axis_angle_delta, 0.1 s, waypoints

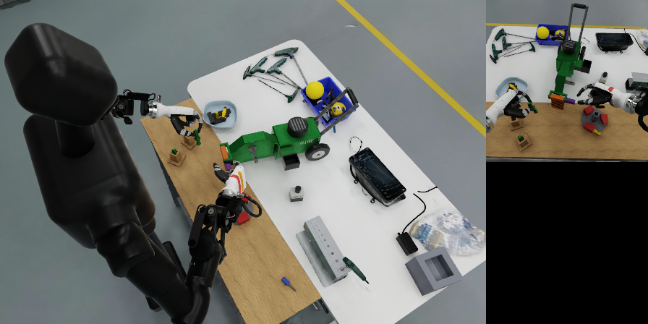R 327 0 210, -4 100 -8, 93 1 -37, 29, tips -41 126 185, -44 176 203, -47 126 145, -65 132 133, -87 137 128. L 318 162 176, 25 -86 -43, 96 28 0, 11, tips 36 113 196, 39 161 207, 41 119 149, 61 124 139, 84 127 136. Camera 92 -569 1270, 24 44 -86, 87 -49 0

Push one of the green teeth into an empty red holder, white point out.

right position: 0.0 0.0 0.0; rotation: -0.43 -0.80 0.41 0.4; gripper: 2.5; thumb: 0.0 0.0 0.0
left position: 0.4 -3.9 1.8; rotation: -0.96 0.09 -0.28 3.9; gripper: 0.0; index: 0.0 0.0 0.0; middle: 0.0 0.0 0.0; ring: 0.0 0.0 0.0
